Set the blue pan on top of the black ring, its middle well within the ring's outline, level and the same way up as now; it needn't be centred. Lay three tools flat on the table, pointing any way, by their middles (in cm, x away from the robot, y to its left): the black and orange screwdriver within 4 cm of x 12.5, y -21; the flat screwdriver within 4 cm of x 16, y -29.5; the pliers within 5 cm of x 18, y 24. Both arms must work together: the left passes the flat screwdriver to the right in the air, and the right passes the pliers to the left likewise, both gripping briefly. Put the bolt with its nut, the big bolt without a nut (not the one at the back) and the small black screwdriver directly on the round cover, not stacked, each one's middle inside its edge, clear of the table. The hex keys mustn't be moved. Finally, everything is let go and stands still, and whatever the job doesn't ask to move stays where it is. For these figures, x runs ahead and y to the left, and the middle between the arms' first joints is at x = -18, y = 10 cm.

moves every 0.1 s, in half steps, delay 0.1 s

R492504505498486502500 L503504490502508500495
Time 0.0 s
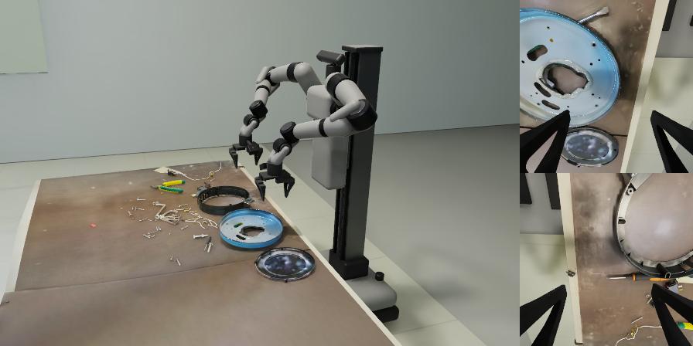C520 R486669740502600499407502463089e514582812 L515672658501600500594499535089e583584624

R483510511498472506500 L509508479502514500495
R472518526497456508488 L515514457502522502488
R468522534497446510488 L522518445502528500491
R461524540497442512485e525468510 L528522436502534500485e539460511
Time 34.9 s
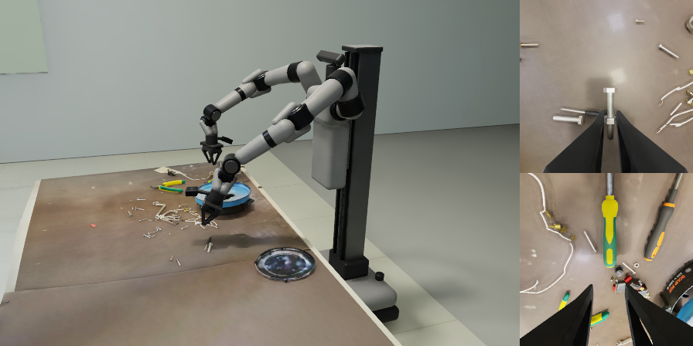C520 R444679777498600500565501424033e504586802 L457690635458591503506499600014e539590646

L636488419498532500490
L629484426498532502490
L631486425498532502490
L633488429500532500490
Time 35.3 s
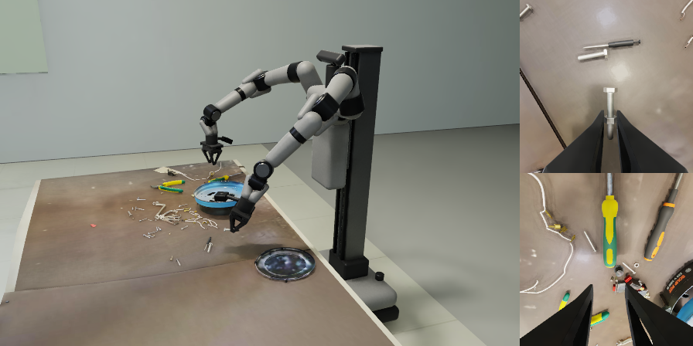C520 R444679777498600500565501424033e504586802 L483689621460591512529500596014e558580635

L633490429500534500490
L631488431500534502490
L633490433498532500490
L633498431498532500490e573500483
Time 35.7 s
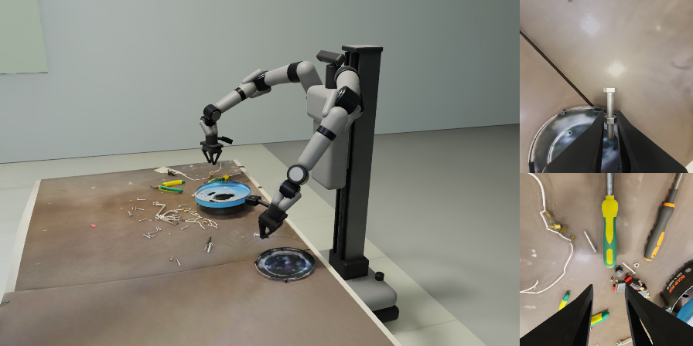C520 R444679777498600500565501424033e504586802 L510688609464591522552499585014e572576630

L629502428498534500490e563512484
L600536444498528498490
L572566467498522496490
L524562496502514498490
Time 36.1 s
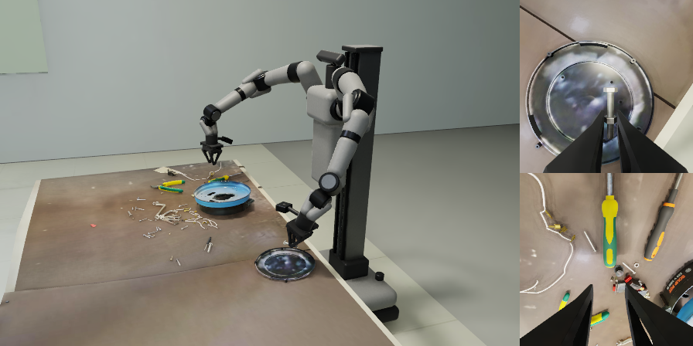C520 R444679777498600500565501424033e504586802 L530693596469591527568502574014e580579628

L501544510504508500490
L498528502
L500526496
L500516498
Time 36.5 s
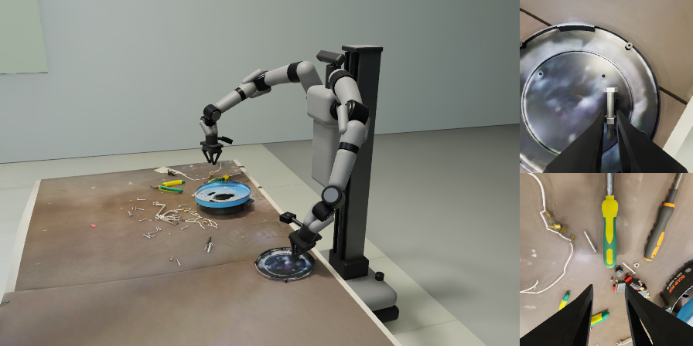C520 R444679777498600500565501424033e504586802 L531700598470591530570500571014e577586627

L498506502
L496500498
L496500498
L496498498
L494498498
L496498498
L496500498
L498498496
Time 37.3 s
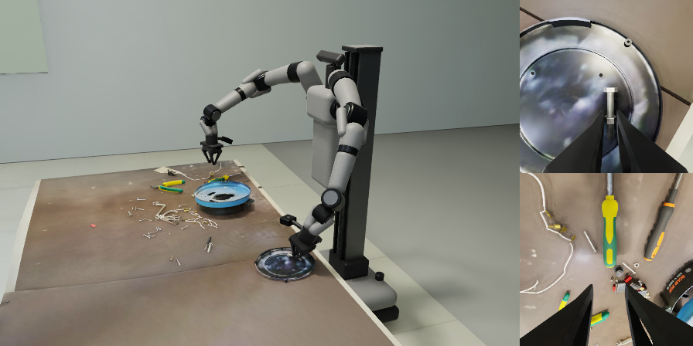C520 R444679777498600500565501424033e504586802 L531701598470591530571499571014e576587627

hold
hold
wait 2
L500500500498500500514
L500500500500500500509
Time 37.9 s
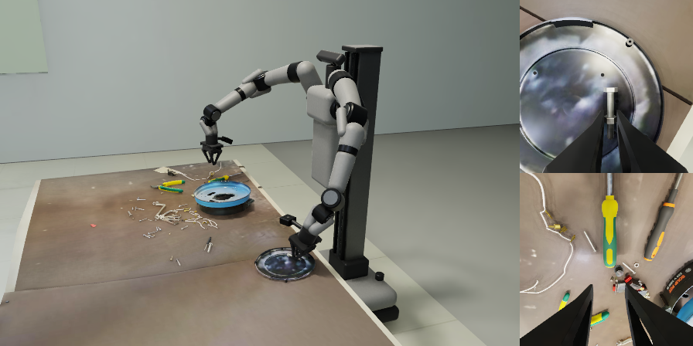C520 R444679777498600500564501424033e504586802 L530701598470591530571500571014e576587627

L500500502500500498508
L504504504
L502502504
hold
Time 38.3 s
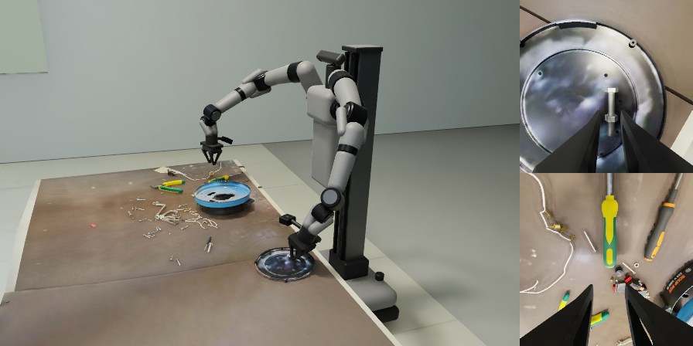C520 R444679777498600500564501424033e504586802 L530700598470591529571501571023e576585627

L500476502
L500450502
L469420512490516497500
L449408517478532495500
L399434541476542496500
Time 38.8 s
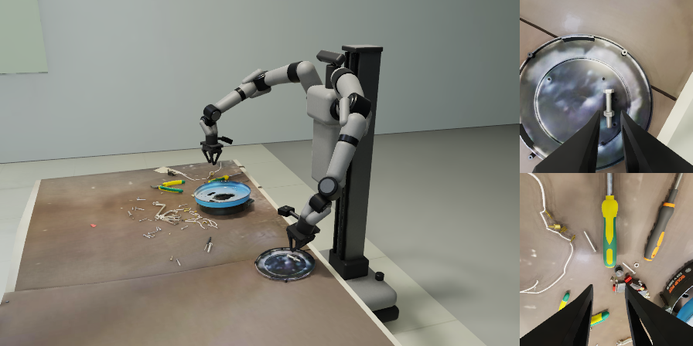C520 R444679777498600500564501424033e504586802 L527689600477594526578502563023e576578629

L368468559476542496500
L363498575478542493505
L365502575478542493505e418512521
L365500567478540493505e418520525
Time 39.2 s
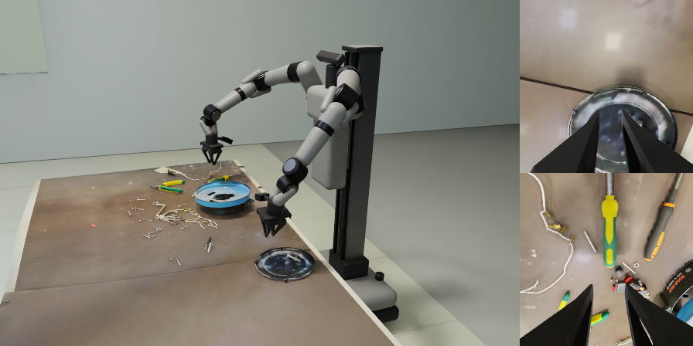C520 R444679777498600500564501424033e504586802 L501685611486598515592507538026e564574634

L375504564479538491500
L383512564479538489500
L375508566479540491500
L373512568478540493500
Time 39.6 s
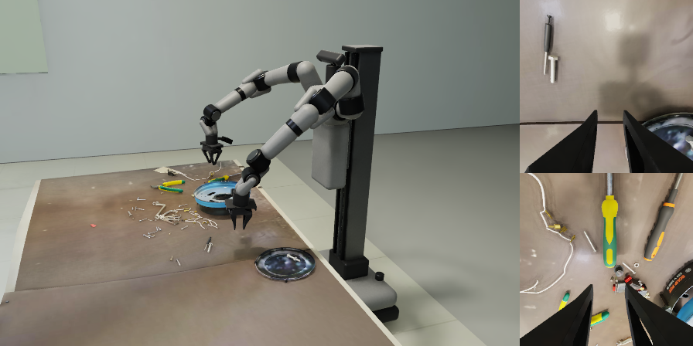C520 R444679777498600500564501424033e504586802 L476685623494600502599505512028e547580642

L381524568478540493500
L416544557484532493500
L445556544488524493500
L476550522494512494500
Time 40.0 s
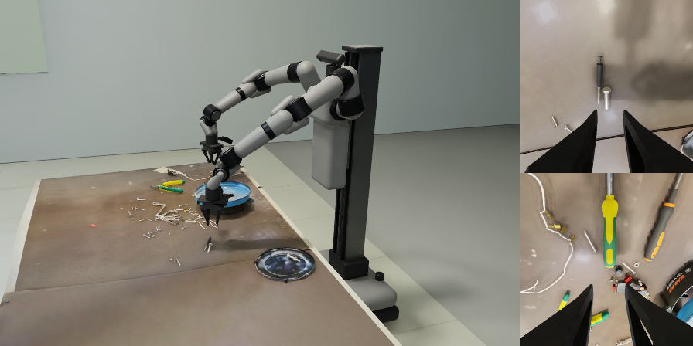C520 R444679777498600500564501424033e504586802 L457690633497599490599502489028e532589655

L489536511
L493526508
L494524504
L499518508
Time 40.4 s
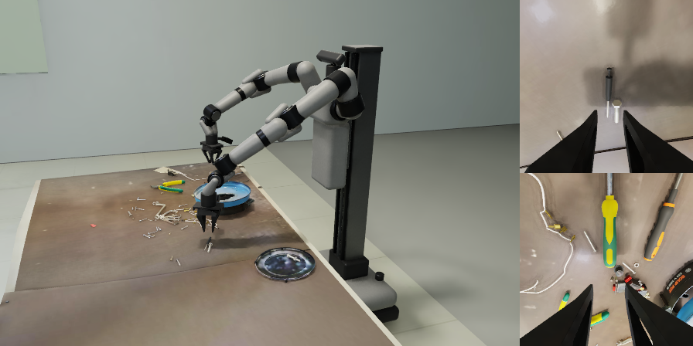C520 R444679777498600500564501424033e504586802 L454695633498599489599501489028e527596661

L502510506e500506498
L502502500
L504502498
L509504493
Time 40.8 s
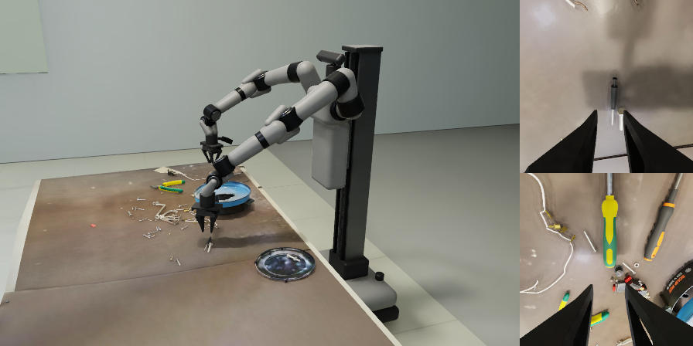C520 R444679777498600500564501424033e504586802 L454696635497599490599501487028e527598662

L506504494
hold
hold
hold
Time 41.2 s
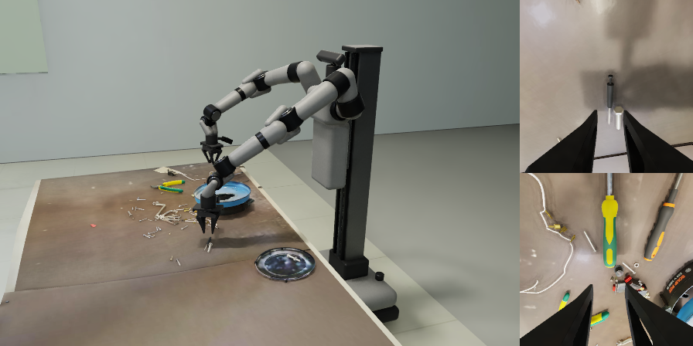C520 R444679777498600500564501424033e504586802 L454697635498599490599500487028e527598662

hold
L502506502500500500496
L502512504
L502520504500502500491
L500524504500502500494
L500524504
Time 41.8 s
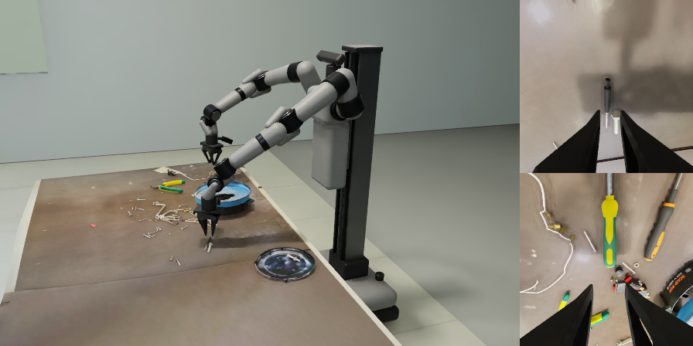C520 R444679777498600500564501424033e504586802 L455700634499599489599499488018e526600663

L497522508
L498516506e500510496
L500512502
L500512502
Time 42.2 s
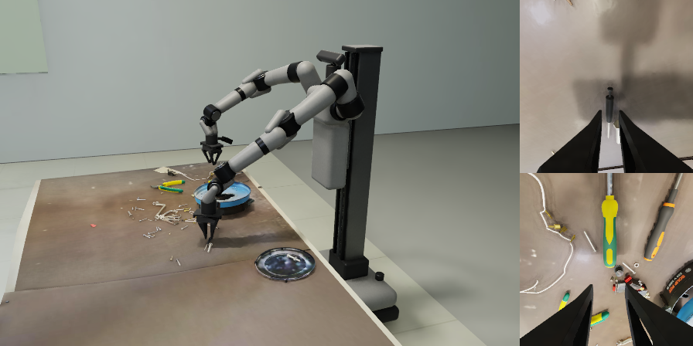C520 R444679777498600500564501424033e504586802 L455703636499599490599500487018e525602664

L502510498
L504510498
L502506498
L500506498
